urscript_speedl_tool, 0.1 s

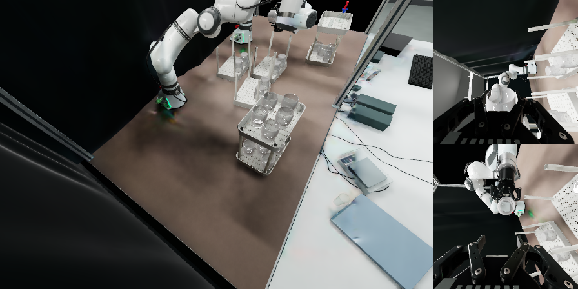R 323 456 1282, -30 26 92, 4 97 -25, 79. L 350 504 1438, -89 -12 -45, -4 98 -19, 69. Camera 861, -6 82 57, 100 7 0

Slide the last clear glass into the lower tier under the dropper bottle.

speedl(in_tool([-0.001, 0.002, -0.110, 0.00, 0.00, 0.00]), a=5) # right
rq_move(26) # right
speedl(in_tool([-0.088, 0.045, -0.204, 0.37, -1.15, -0.56]), a=5) # left
rq_move(172) # left
